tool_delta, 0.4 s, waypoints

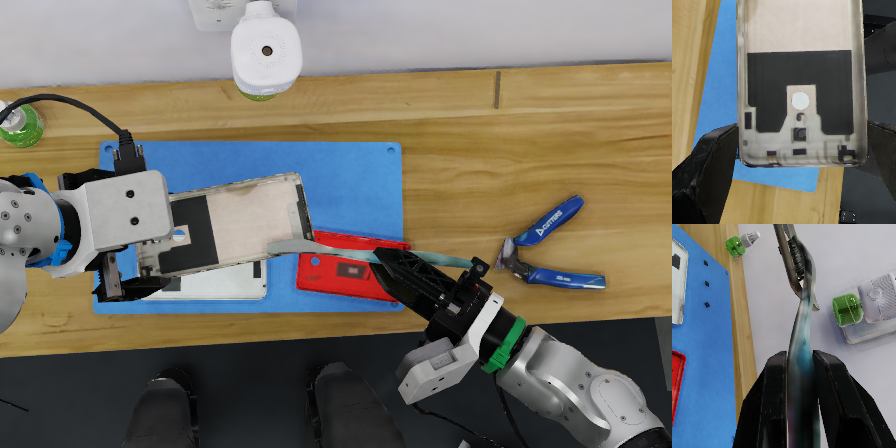R 87 694 90, -82 13 56, 14 -90 41, 15. L -113 681 107, 53 84 10, 20 -1 -98, 71. Camera 864, 6 98 18, 100 -6 0

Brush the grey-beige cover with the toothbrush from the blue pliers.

R485502494496505505485 L500500500500500500458
